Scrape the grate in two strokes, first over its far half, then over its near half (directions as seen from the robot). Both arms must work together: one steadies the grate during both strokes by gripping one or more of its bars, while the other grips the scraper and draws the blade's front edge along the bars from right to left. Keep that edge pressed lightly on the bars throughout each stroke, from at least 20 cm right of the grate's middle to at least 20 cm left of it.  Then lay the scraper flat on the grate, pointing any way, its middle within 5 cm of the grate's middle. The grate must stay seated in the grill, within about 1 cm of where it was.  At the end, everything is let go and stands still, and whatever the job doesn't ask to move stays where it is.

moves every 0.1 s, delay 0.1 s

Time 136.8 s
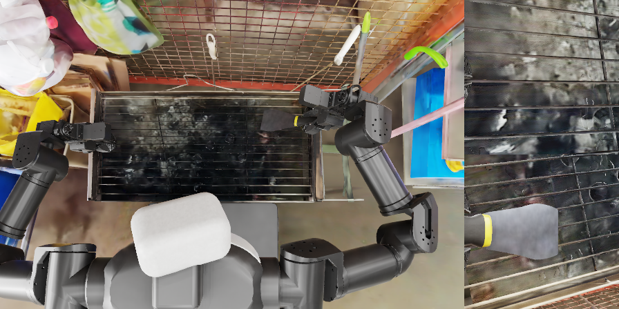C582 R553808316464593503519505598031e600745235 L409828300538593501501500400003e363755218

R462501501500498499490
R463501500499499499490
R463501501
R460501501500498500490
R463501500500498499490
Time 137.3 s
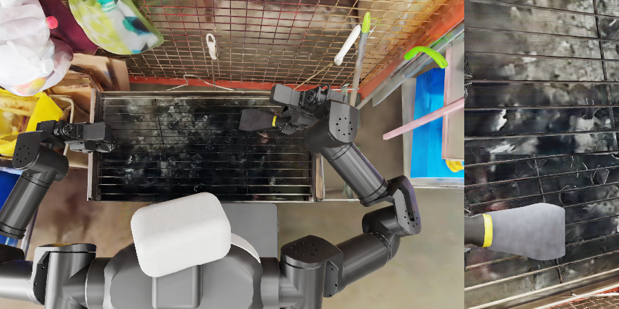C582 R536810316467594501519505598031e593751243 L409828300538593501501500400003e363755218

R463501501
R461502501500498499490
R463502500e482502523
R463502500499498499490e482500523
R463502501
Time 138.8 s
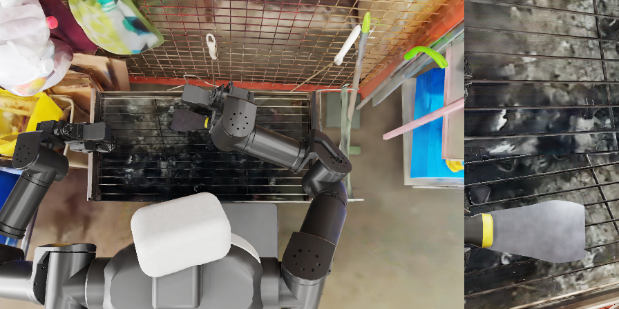C582 R483816315475597497517507598031e555755270 L409828300538593501501500400003e363755218

R465501501499499499490
R464502502499499498490
R465502501
R465501500500499499490
R464502501500499498490
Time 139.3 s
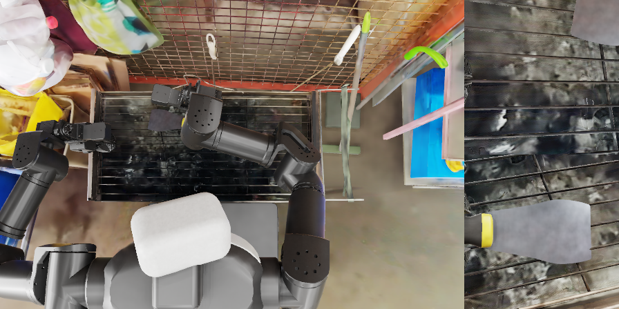C582 R466817316478598496517508598031e538754274 L409828300538593501501500400003e363755218

R464501500
R476500500
R487499500
R495505502501500507490
R497510502502500515490e529525483
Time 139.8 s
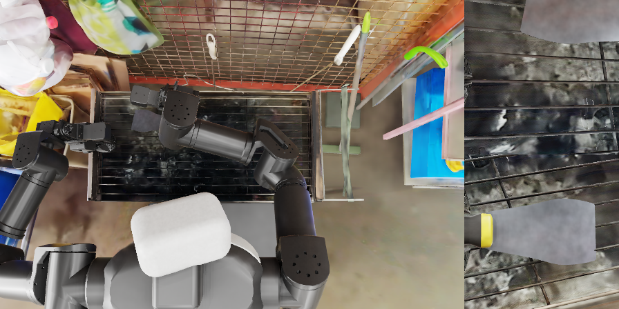C582 R455819316476597497515507599031e531755273 L409828300538593501501500400003e363755218

R502515499502501518490
R500512497502501518490
R499506497503501518490
R500501498503502519490
R500499499503502519490
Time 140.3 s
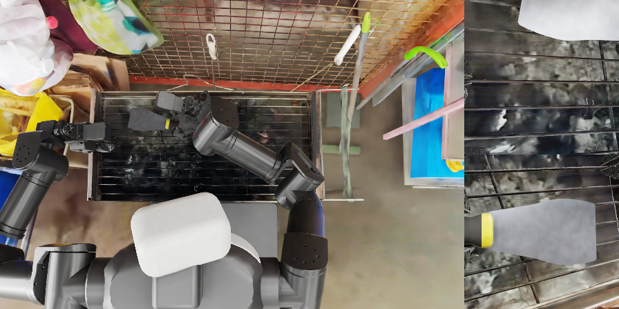C582 R455824316446584502514506599031e546768259 L409828300538593501501500400003e363755218

R501501499503503518490
R502502498503503517490
R503503498503502517490e519511470
R503503498502502517490e517508473
R504505499502502517490
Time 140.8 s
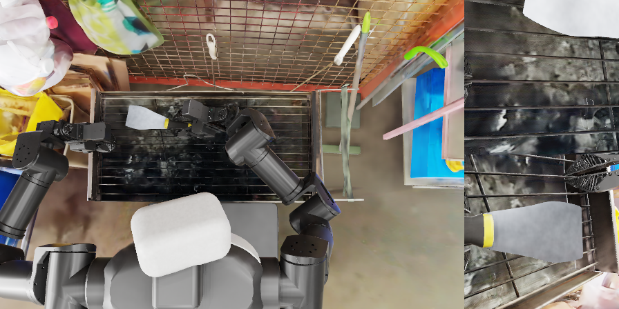C582 R455822316422561509514504599031e555777243 L409828300538593501501500400003e363755218

R504506499502502517490
R504507500502502516490
R512495500501502509490
R519482500
R512482502
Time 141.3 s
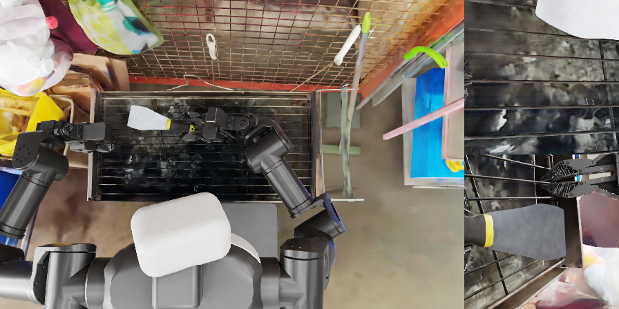C582 R459821315411544512515505599031e559779235 L409828300538593501501500400003e363755218

R501488503
R499497500
R499497500
R499497501
R500497501
R500498501
hold
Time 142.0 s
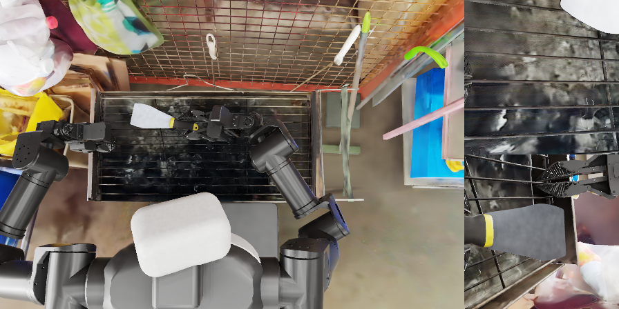C582 R459818315411543512515503599031e562778233 L409828300538593501501500400003e363755218

hold
hold
R512497497
R525495493
R534495492
R534495491500500499490
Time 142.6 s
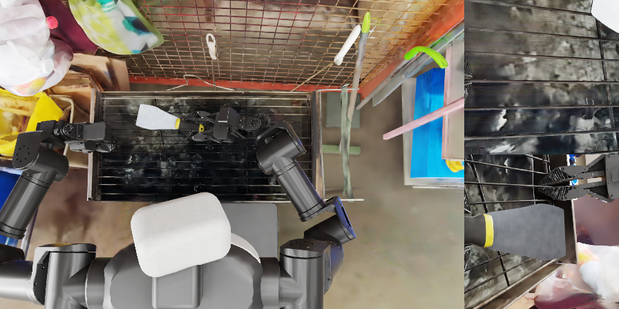C582 R468816313410543512515503599031e567777231 L409828300538593501501500400003e363755218

R534494491
R534494490500498494490
R535495490500496489490
R534492491502495489490
R534492492502495489490
